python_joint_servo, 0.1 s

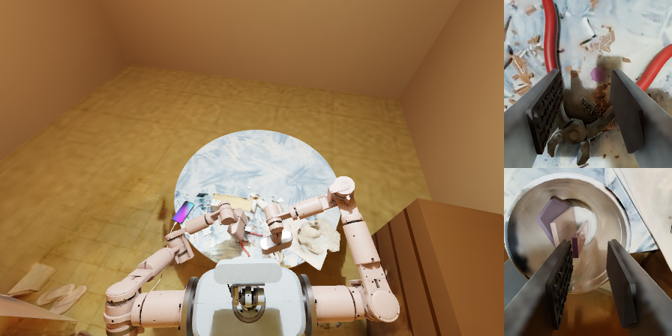R joints 10 96 -16 -97 98 77 86, 263 -143 147, 2 -9 -100, 25 -96 9, 26. L joints -129 -98 156 -84 -45 91 31, 384 13 57, -10 -31 -95, -96 27 2, 37. Camera -69 -9 1258, 62 -1 -78, -2 -100 0
right.servo_j([0.174, 1.678, -0.285, -1.700, 1.704, 1.343, 1.502])
right.gripper.move(0.026)
left.servo_j([-2.255, -1.713, 2.730, -1.473, -0.783, 1.581, 0.545])
left.gripper.move(0.037)

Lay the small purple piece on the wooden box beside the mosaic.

right.servo_j([0.235, 1.653, -0.223, -1.707, 1.768, 1.394, 1.479])
right.gripper.move(0.030)
left.servo_j([-2.163, -1.773, 2.769, -1.462, -0.630, 1.614, 0.482])
